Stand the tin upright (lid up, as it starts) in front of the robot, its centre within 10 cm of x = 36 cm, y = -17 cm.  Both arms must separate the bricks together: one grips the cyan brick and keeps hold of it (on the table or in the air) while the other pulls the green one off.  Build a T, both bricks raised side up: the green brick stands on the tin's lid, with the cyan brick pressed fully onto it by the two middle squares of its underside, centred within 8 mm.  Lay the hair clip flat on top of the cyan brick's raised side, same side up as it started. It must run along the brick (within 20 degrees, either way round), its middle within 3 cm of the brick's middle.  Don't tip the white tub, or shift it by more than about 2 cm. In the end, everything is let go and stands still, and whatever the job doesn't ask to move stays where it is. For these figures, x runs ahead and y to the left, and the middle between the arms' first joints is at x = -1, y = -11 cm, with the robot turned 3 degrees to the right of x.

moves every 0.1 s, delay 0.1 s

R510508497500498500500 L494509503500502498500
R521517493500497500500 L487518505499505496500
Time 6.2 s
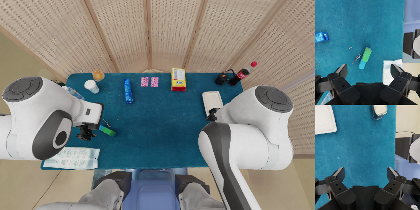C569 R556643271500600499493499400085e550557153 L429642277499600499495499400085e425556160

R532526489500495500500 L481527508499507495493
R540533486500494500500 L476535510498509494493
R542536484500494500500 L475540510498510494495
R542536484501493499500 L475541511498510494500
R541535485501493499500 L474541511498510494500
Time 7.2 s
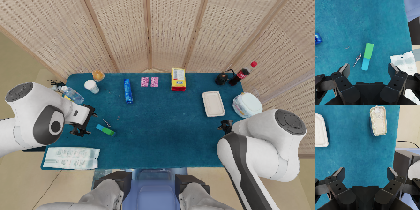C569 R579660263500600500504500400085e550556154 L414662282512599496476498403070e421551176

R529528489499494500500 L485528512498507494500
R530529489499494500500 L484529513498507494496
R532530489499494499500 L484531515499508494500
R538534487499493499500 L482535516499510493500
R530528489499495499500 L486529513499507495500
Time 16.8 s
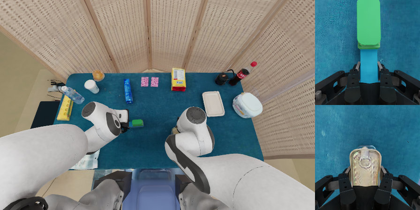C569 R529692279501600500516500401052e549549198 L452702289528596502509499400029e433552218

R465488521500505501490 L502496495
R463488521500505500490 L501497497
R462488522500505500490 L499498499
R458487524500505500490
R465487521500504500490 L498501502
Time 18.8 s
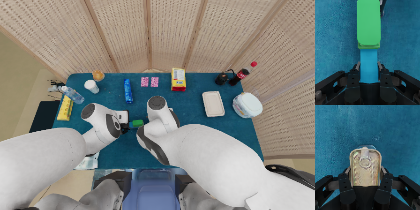C569 R497699289500600496512496401052e538555218 L452701288528596503510500401029e433552216

R498486515504502500490
R499485515504502500490
R499485514504502500490
R499485514504502500490
R500486512504502500490
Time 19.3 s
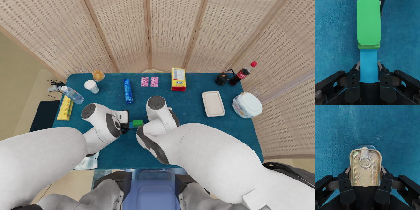C569 R496698291500600498511498401052e538555218 L452701288528596502510500401029e433552216

R502489508503501500490
R504492503
R504495499
R503497497
R502499495
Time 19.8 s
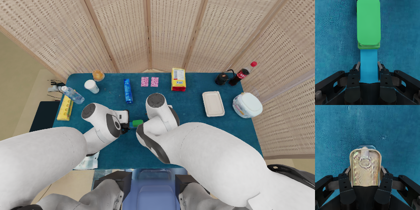C569 R496695294500600500510500401052e538555218 L452701288528596502510500401029e433552216

R502501494
R502501495
R501501497
hold
hold
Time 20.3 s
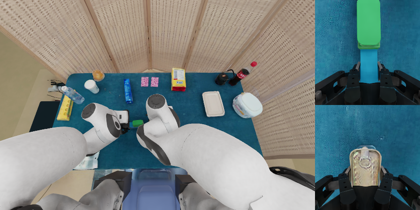C569 R497695292500600500510500401052e538555217 L452701288528596502510500400029e433552216

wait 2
R499506502
R499511503
R499516504
R498520504
R498520504
R498518505
R498514505
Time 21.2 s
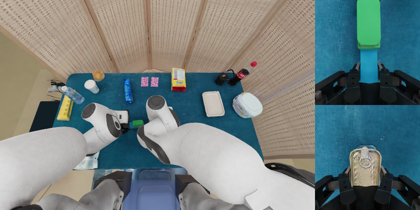C569 R497698292500600499510499401052e538556219 L452701288528596502510499400029e433552216

R498511506
R498509506
R498508506
R498508506500501500520
R498508506500501500520
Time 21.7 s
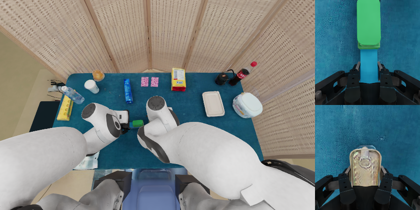C569 R497699292500600500510500401056e537556220 L452701288528596502510499400029e433552216

R498507506500500500520
R499507505500500500513
R500507502
R500506500
R500504499
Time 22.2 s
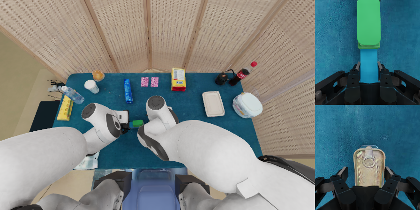C569 R496701294500600500510500400072e537557222 L452701288528596502510499400029e433552216

hold
hold
R499498499
R499498499
R500498499
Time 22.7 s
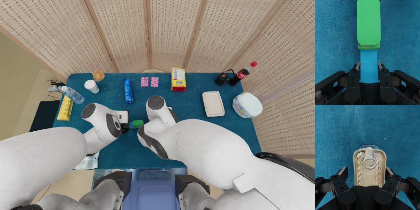C569 R496702294500600500510500401072e537557222 L452701288528596502510499400029e433552216

R501483498
R502469498
R496452496499500503500
R490438492498500507500
R476442489497500514500
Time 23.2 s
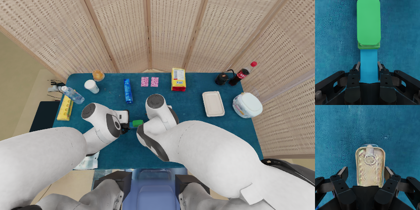C569 R495694295498600501509501400072e538555218 L452701288528596502510500400029e433552216

R466451486496498520500
R471469485496497517500
R473481485496497516491
R476487486496497515491
R476489487496497515495
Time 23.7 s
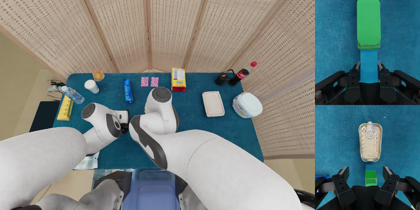C569 R483681294477597499508501400063e540552210 L452701288528596502510500400029e433552216

R478489489497497514500
R482489491497497511500
R484492491498497509500
R485494491498497508500
R485496491498497508500
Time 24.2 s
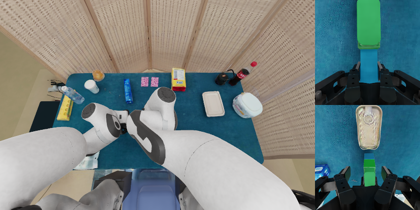C569 R478680293467594498508501400063e540552209 L452701288528596502510500400029e433552216

R485497492498497507500
R485498493498497507500
R484499493498498507500
R486500494498498506500
R489500495498498505500
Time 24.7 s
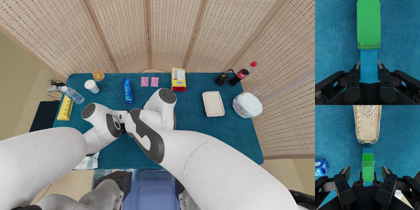C569 R476679291463593497508501400063e540552209 L452701288528596502510500400029e433552216

R491500496499497504500
R493500497499497504500
R493500497499498504500
R493500497499498504500
R495500497499498503500
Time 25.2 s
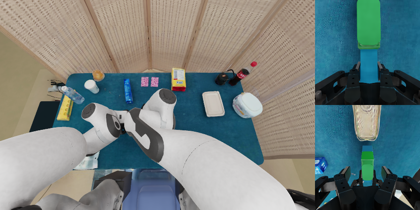C569 R474680291461592497509501400063e539552210 L452701288528596502510499400029e433552216

R497500498
hold
hold
hold
hold
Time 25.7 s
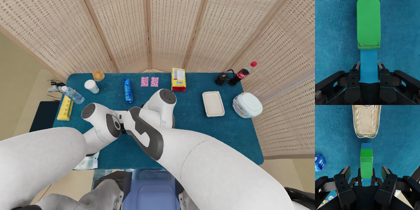C569 R473680291460591496511500401063e539552210 L452701288528596502510499400029e433552216

hold
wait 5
R495509499
R490519498
R486527498
R483533500
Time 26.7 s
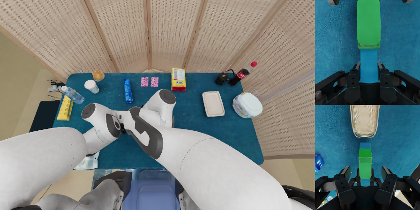C569 R471683289459591494511498401063e538553213 L452701288528596502510499400029e433552216

R486531503
R489526504
R492518505
R495512506
R496507506503501499500
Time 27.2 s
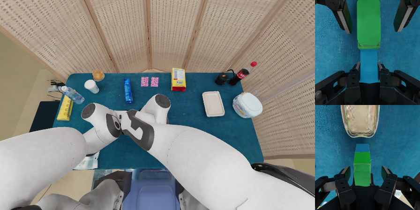C569 R469691288459591493511497401063e535556218 L452701288528596502510499400029e433552216

R497504506503501499500
R498503505503501499500
R498502505503501499500
R498502504503501499460
R498502504503501499460
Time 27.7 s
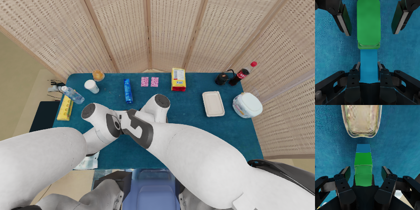C569 R468691289459591493511497401059e535556219 L452701288528596502510499400029e433552216

R499503503503501499460
R499502502502500499460
R501502501501500500460
R502501501500500500468
R503500501500500500471
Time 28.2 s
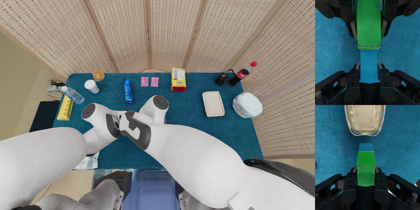C569 R467692289460591496510500401029e534556219 L452701288528596502510499400029e433552216

R502500500500500500471
R502500500500500500471
R502500500
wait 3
R502493500
R502485500
R502478500
R502471499
R505464498 L499502499
R508459498 L499503497
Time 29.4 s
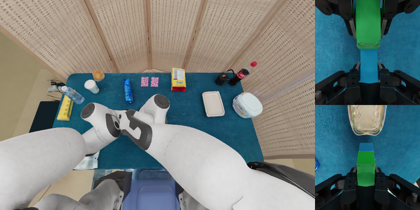C569 R468687291459591496511501401029e536555216 L452700289528596503510500400029e432552216

R523467499 L499504497
R537478499 L500504497
R546489495498501498490 L500503499
R551497493497499498490
R548500492497498498490 L500501502
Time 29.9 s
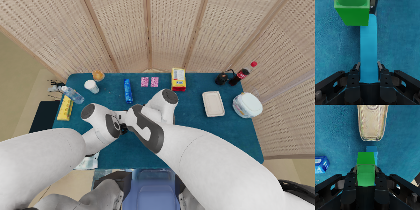C569 R480682294458591498508502400029e540553212 L452701288528596502510500400029e432552216

R541499492498498498490 L500501502
R534497492498498498490 L500501502
R525495491498498499490 L500501502
R520495490498497499490 L501501502
R517496490498497499490 L501500502
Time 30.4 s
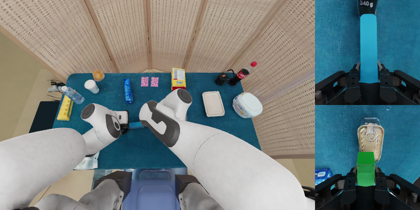C569 R491684295459591498508501400029e542552211 L452701288528596502510499400029e432552216

R514497490498498499490 L501500503
R513498490 L501500503
R512498491 L501500502
R512498491
R512498492
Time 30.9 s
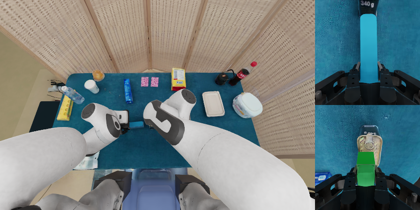C569 R494685295459591498508501400029e543552211 L452701288528596502510499400029e433552216

R509497492
R506496492
R503495491
R502495491
R502495492
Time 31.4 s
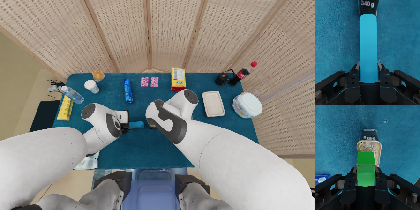C569 R496686294459591497508500400029e543552211 L452701288528596502510499400029e433552216

R502495494
R501496496
R500498498
hold
hold
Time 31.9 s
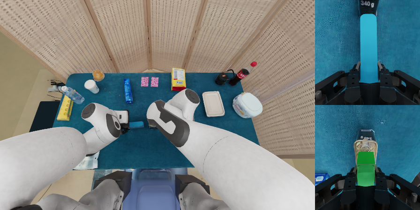C569 R497684292460591496511500401029e544552209 L452701288528596502510499400029e433552216

R499502500
R499502501
R499501501
R499501502
R499501502
